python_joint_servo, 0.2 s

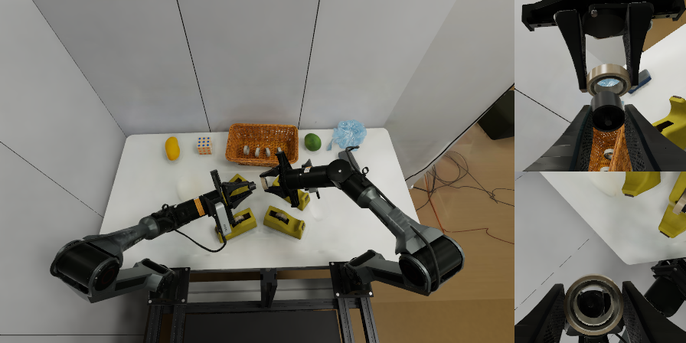R joints 28 70 -49 61 45 41, 231 -33 278, 25 80 -54, -66 -27 -70, 40. L joints -26 75 -19 50 -59 14, 212 29 277, 39 -92 -4, -65 -25 -71, 23. Camera -154 -1 974, 52 0 -86, -4 -100 -2
right.servo_j([0.483, 1.228, -0.848, 1.070, 0.781, 0.714])
right.gripper.move(0.040)
left.servo_j([-0.462, 1.307, -0.336, 0.865, -1.031, 0.249])
left.gripper.move(0.023)

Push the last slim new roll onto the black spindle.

right.servo_j([0.493, 1.225, -0.858, 1.084, 0.794, 0.711])
right.gripper.move(0.033)
left.servo_j([-0.470, 1.312, -0.340, 0.855, -1.036, 0.258])
left.gripper.move(0.000)
